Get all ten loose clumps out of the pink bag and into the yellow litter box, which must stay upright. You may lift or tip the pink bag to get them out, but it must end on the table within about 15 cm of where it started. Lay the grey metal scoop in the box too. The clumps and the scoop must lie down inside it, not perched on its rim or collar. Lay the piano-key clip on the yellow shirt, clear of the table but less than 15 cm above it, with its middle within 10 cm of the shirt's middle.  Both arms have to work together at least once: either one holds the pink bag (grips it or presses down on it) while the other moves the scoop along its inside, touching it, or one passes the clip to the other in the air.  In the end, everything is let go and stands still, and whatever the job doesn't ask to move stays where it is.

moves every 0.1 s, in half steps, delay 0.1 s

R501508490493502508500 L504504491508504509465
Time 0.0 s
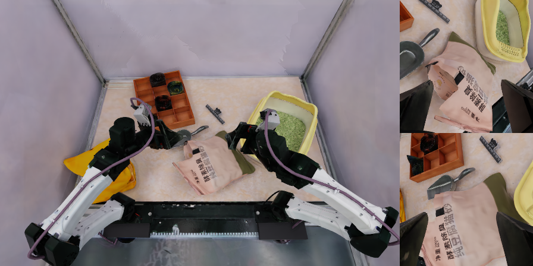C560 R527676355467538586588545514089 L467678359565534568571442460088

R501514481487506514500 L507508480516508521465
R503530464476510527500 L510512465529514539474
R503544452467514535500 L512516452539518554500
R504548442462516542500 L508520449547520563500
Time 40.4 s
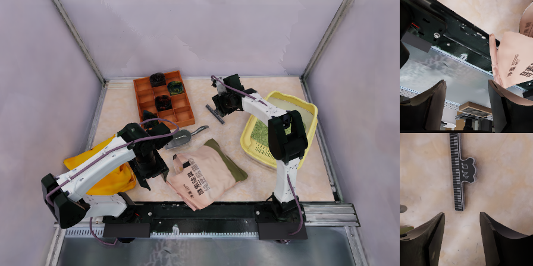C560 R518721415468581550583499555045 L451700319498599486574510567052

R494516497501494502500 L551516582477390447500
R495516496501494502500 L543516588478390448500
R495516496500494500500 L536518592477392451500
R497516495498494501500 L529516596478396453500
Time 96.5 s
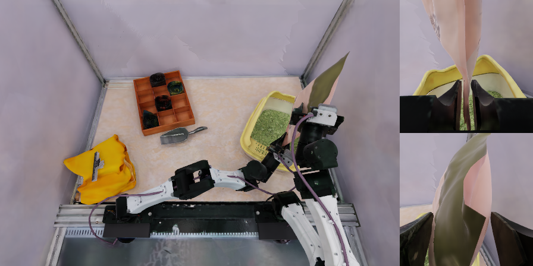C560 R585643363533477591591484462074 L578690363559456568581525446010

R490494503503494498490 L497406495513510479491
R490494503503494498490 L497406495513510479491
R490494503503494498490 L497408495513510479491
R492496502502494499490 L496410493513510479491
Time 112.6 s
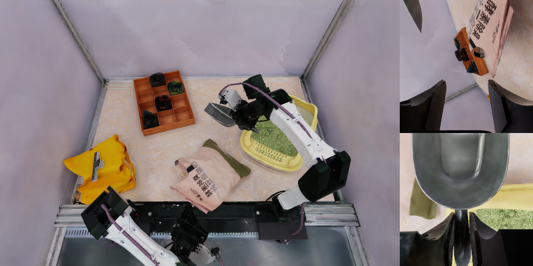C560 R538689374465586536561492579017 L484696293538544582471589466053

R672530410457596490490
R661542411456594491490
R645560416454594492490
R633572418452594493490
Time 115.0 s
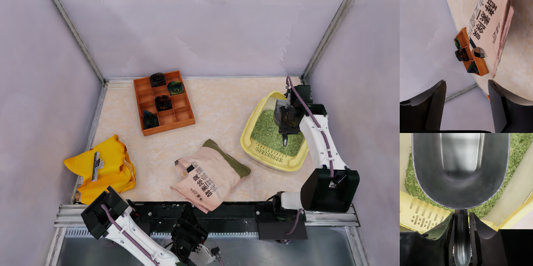C560 R578702374508590543599497488017 L484695294538543582471589466053

R511534427464506497490
R511536427464506497490
R511536427462504498490
R511536427462504498490
R510534428464504497490
R510534428464504497490
R509534426462504498490
R509534426462504498490
R509534426464504497490
R512538431460518495490
R515542437459530493490
R522548446455552489490
R525546454454568487490
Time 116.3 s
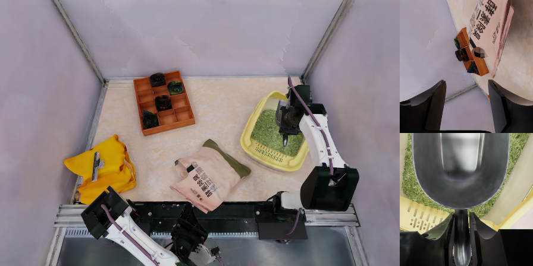C560 R580705374513592538597496478017 L484695293538543582471589466053

R527540462456580483490
R530530467459586480490
R532544459458584482490
R531560453454582484490
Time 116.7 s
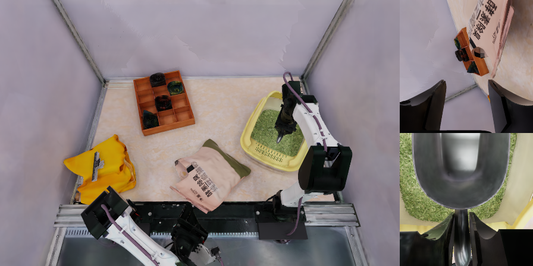C560 R581710380526594524584491446017 L484695293538543582471589466053

R527582439455564489490
R525590431457546492490
R524578429465528490490
R523570427471516489490
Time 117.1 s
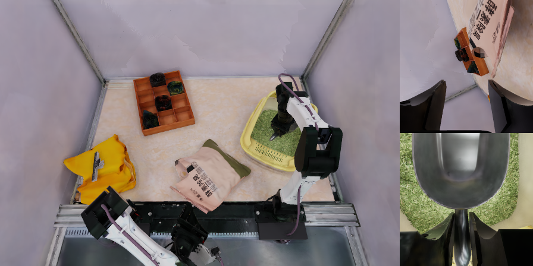C560 R581722382529595512569488429017 L484695293538543582471589466053

R524562424472510486490
R523556427472506484490
R524546429471506484490
R524540429470504487490
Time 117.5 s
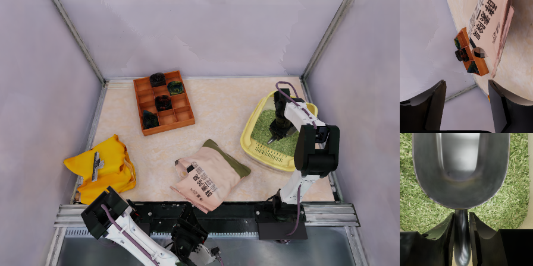C560 R582729381531594514566489426017 L484695293538543582471589466053

R522532425466504489528
R522526421465504490528
R520522417462504489526
R520522413460504490500
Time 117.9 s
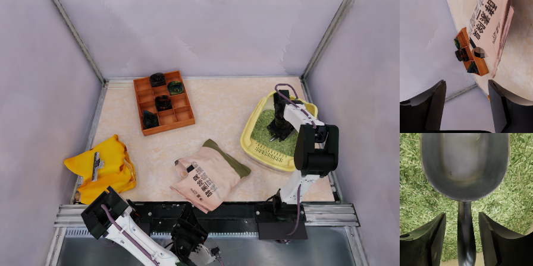C560 R582730383532593517566491425044 L484695293538543582471589466053

R519522411458504491500
R518522410458504491500
R518522410458502491500
R517498412460502490500
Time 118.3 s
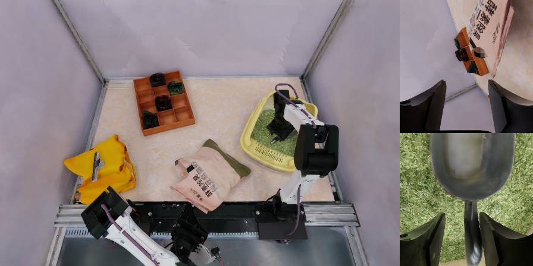C560 R582730383532593517566491425044 L484695293538543582471589466053

R516474415463502491500
R515434416466500492500
R513392421468498493500
R505362415482492485500
R497354398494484478500
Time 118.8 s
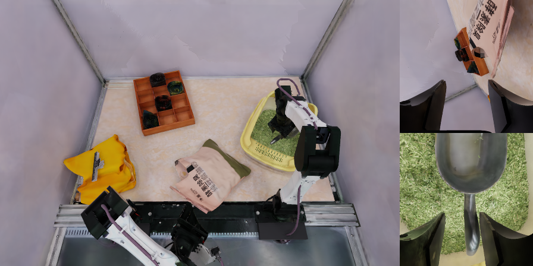C560 R583718386533592520566493425044 L484695293538543582471589466053

R487382372505476468500
R487408363514472460500
R491446363516472454500
R498464379518474451500
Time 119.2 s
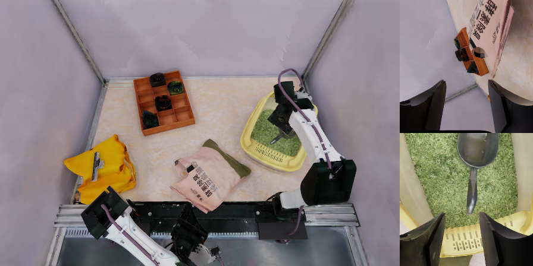C560 R574697376536580548576505435044 L484695293538543582471589466053

R509476406515482453500
R517486424511488455500
R531506441497498463500
R540524450484504468500
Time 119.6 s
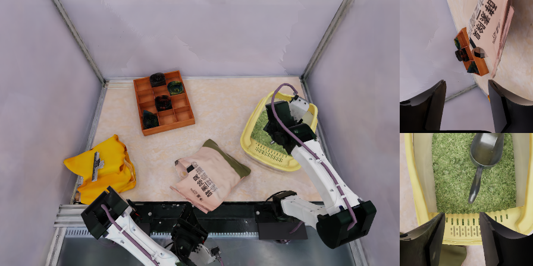C560 R569688369537562569584510446044 L484695293538543582471589466053

R546536456474508471500
R543542455471506473500
R542546453469506474500
R540546452467506475500
